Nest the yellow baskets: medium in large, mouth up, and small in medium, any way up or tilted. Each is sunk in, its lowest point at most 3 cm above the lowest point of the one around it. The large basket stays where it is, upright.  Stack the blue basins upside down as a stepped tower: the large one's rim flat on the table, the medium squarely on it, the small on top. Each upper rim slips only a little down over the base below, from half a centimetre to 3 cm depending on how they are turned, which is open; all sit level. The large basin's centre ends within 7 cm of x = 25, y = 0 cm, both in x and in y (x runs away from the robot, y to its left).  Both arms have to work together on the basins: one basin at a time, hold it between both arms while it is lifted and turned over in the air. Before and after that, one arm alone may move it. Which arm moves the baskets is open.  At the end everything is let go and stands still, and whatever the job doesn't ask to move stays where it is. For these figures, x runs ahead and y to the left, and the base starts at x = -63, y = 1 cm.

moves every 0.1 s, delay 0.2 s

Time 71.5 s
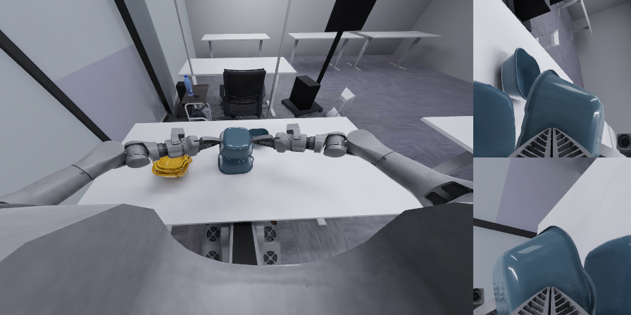C551 R518617371416536542541591504000e611576263 L476615373581528552537407492000e384553255 E500551

R490514514488502499500 L501518512488496500500
R492513511490502499500 L503516510489497500500
R494508510492502500500 L504511509492499499500
R495505506494501500500e488504511 L505507505495499499500
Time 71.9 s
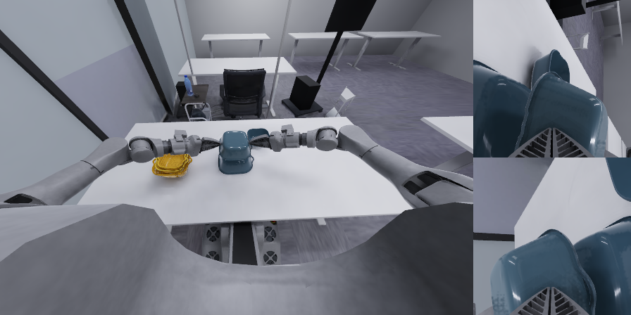C551 R516626377421547538545588486000e606577271 L474625377577539551539409513000e386555260 E500551

R495502504496501500500e490504507 L506503503496499499500
R494497501 L505501501
R495494500 L505497500
R495493500 L506496499
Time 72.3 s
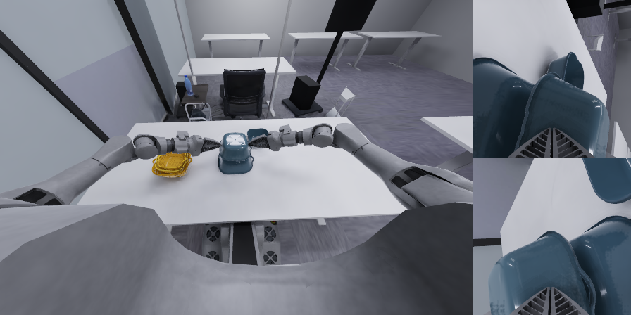C551 R516630378422551537547586479000e602578274 L474629379575543550539410519000e387557263 E500551

R495493500 L506496498
R495493500 L506496498
R495493500 L506497498
R495493500 L505497498
R495493500 L505497498
R495493500 L506497498
R495493500 L506496498
R495493500 L506496498
R495493500 L506496498
R495493500 L506497498
R495496501 L505499498
R495498501 L505502498
R494503501500499500500 L505508499500501497500
R494508501499498499500 L504513498499501497500
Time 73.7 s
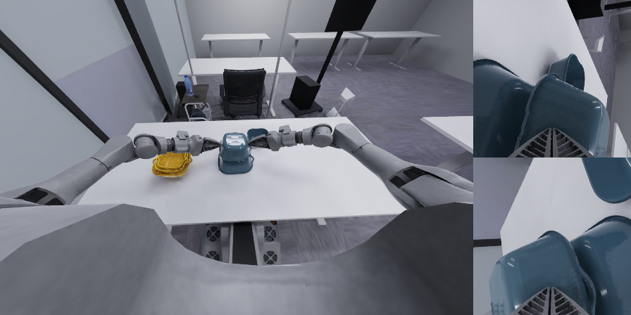C551 R516630379422551537546586479000e602579275 L474629379575543550538410519000e388557263 E500551

R494509501 L504513498499501497500
R494509501 L505513499
R494510499 L505513499
R495510499 L505512498
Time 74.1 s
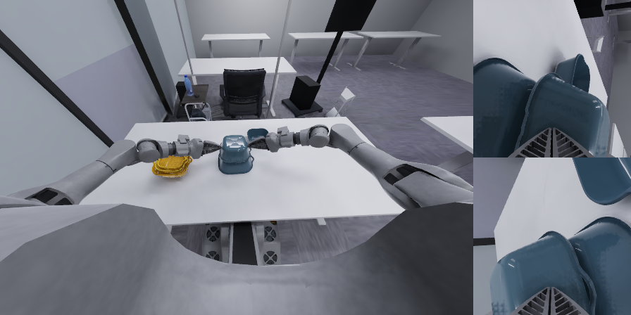C551 R516636380423553536548585478000e599579277 L474636380576541550536409521000e390560265 E500551

R495506498 L506507498
R495503498 L506504498
R497501499 L504502498
R498500499 L503500498
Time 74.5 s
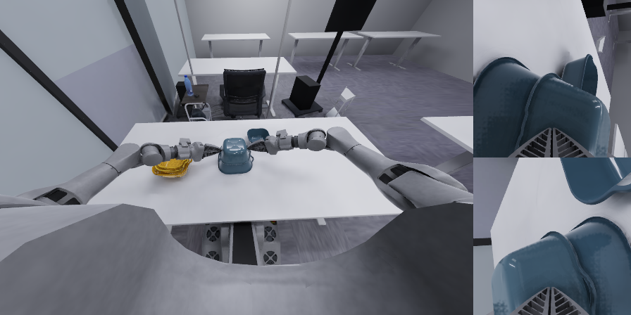C551 R515640380423553536548585478000e598579278 L474641380576541550536409521000e391561266 E500551

R503499500 L498500498
R508500501 L493501498
R511500502 L490502499
R511500502 L490501499
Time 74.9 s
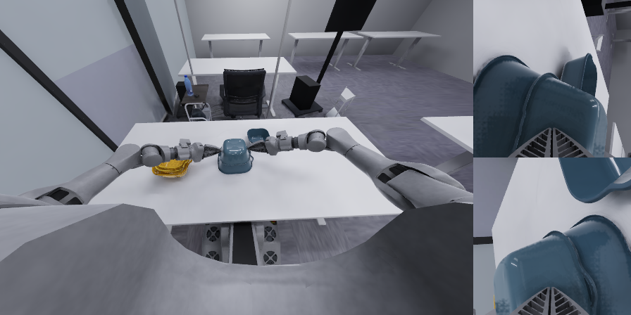C551 R516640380422552535547586479000e598579278 L473641379577540550535408520000e392561267 E500551

R506499501 L495501499
R503499501 L498501499
hold
hold
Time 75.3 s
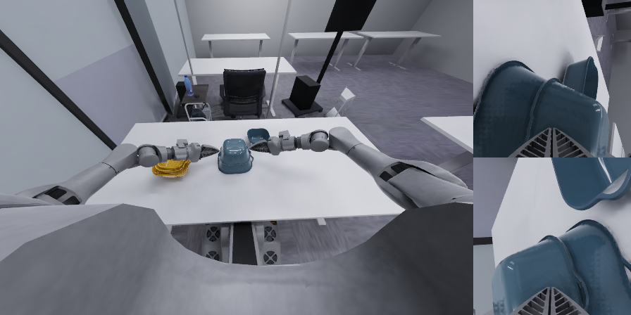C551 R519641380422552535547585479000e598578279 L470641379577540550535408520000e391561267 E500551

L501501498
L501501498
hold
hold
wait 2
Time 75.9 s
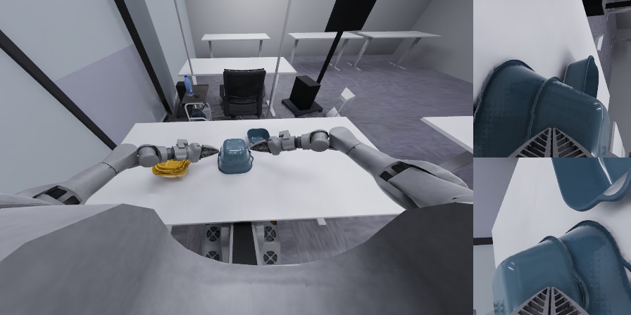C551 R519640380422552535547586479000e599578279 L470641379577540549535408520000e391560267 E500551

R504497499 L495497498
R509494498 L491493497
R518488501501501496500 L485488492503501501500
R527486503502503493500 L482486487506503503500
R536487511506507486540 L482491478513507508500
R542490516508510480540 L483492474519511511500
